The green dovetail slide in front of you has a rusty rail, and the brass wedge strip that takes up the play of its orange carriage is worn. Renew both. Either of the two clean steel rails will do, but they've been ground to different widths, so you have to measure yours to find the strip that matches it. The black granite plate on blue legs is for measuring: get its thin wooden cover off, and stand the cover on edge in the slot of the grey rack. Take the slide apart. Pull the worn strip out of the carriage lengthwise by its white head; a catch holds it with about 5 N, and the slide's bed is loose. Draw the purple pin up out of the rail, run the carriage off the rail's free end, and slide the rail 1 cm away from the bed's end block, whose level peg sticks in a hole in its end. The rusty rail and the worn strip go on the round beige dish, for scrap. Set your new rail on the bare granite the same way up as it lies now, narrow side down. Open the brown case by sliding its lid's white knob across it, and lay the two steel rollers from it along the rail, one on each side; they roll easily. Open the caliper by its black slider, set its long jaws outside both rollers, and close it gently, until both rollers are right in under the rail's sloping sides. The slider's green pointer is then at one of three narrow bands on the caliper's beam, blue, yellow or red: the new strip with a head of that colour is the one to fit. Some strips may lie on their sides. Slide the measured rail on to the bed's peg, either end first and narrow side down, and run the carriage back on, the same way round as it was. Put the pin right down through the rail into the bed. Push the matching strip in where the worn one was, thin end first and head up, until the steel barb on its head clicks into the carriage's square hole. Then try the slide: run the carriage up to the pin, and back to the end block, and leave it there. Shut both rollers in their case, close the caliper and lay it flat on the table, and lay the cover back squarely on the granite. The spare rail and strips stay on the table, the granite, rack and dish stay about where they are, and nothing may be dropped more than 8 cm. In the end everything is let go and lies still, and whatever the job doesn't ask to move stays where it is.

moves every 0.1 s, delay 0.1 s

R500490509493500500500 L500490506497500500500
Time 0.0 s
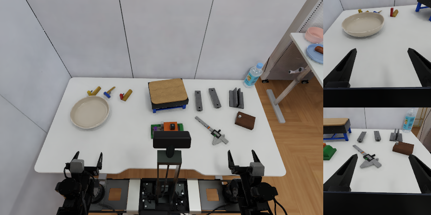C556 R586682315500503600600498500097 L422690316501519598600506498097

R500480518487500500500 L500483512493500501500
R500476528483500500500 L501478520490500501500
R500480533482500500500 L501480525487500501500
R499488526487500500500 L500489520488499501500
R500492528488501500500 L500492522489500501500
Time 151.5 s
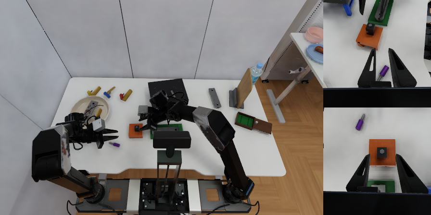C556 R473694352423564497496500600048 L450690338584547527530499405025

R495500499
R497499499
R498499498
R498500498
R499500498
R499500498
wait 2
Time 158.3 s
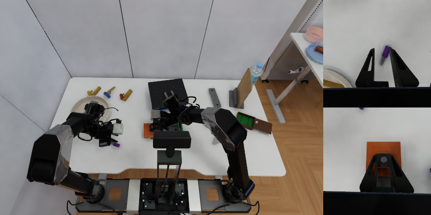C556 R488699350423564496494499600022 L448698336541591512504511401030

R525501502 L502506498500507517500
R525502502 L501506498500507517500
R525502501 L502506498499507517500
R525502501 L502507497499507517500
R525502501 L502507497499508516500
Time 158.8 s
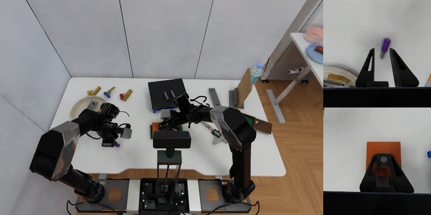C556 R499699351423563496494498600022 L447701335513599510491511401030

R524502502 L501507497499507516500
R522503502 L501507498499506515500
R516502501 L502506498499505511500
R513502500 L502505499499504510500
R511502499 L501504499500504510500
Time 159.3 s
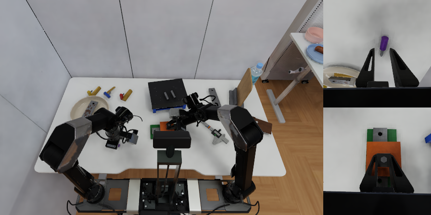C556 R508699352423563496494499600022 L447704334490599509480506402030

R511502499 L501504499500504509500
R509502500 L501503498499504507500
R508502499 L501503499499504508500
R508503499 L501504499500504510500
R509503499 L501505499500504511500
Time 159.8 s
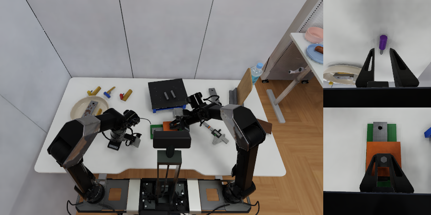C556 R512699353423563496494499600022 L446705334476597510474503403030

R507502499 L501504499499503508500
R504502499498500499522 L501502499499502504500
R502502499499500499522
R501502499499500500518
R501504498
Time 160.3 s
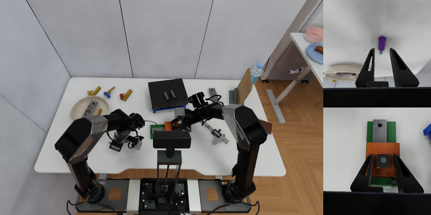C556 R514699353422563496494498600041 L446706333468594510471500404030

R501504499
R501503499
R501502499
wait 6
R504491500 L499505501
R509481501 L497509501
R518480502501500502523 L496511500
R524483502502500504523 L495512499
